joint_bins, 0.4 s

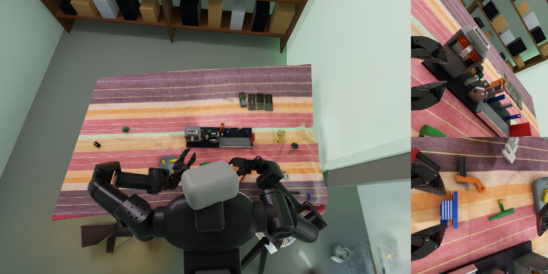R joints 23 -42 15 -129 18 33 60, 240 -143 36, 8 54 -84, 99 -16 -1, 54. L joints -64 55 -130 -121 39 0 58, 347 88 92, 79 -44 -43, -61 -67 -43, 32. Camera 66 0 1286, 30 0 -96, -5 -100 -2

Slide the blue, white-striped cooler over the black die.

128 128 128 127 129 129 127 0 128 128 128 128 128 128 128 91
